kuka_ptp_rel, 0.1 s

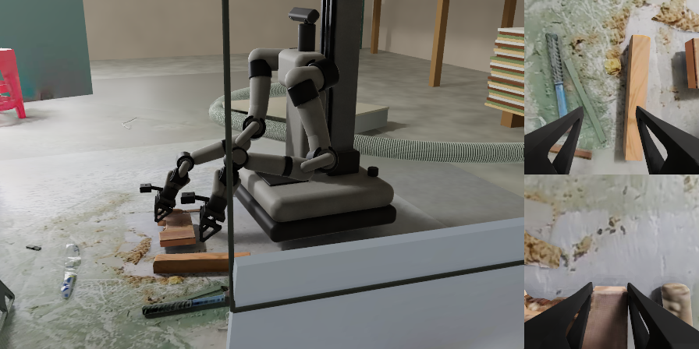R joints 2 -24 13 -73 -24 46 0, 569 -128 48, 47 -6 -88, -12 -99 0, 43. L joints 11 27 6 -121 -7 75 -34, 491 292 162, 43 -9 -90, -23 -97 -1, 67. Torso joints 22. Base. Camera 809 1717 882, -32 -88 -34, -94 34 0

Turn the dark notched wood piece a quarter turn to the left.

R: PTP_REL {A1 -0.43, A2 1.40, A3 -1.55, A4 0.19, A5 -0.47, A6 0.28, A7 -2.23}
R: GRIP(0.0)
L: GRIP(68.2)
